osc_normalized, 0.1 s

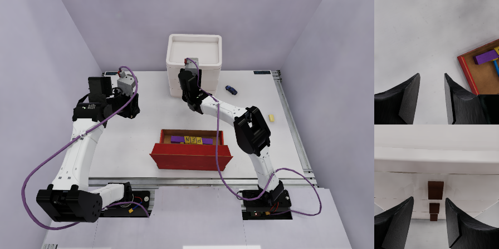R 544 12 197, 98 -8 -15, -8 -100 0, 45. L 322 254 243, 68 -33 -65, -43 -90 1, 35. Camera -117 27 853, 51 1 -86, 0 -100 -2

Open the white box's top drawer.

[0.000, 0.000, 0.000, 0.000, 0.000, 0.000, -0.07, 0.000, 0.000, 0.000, 0.000, 0.000, 0.000, 0.16]
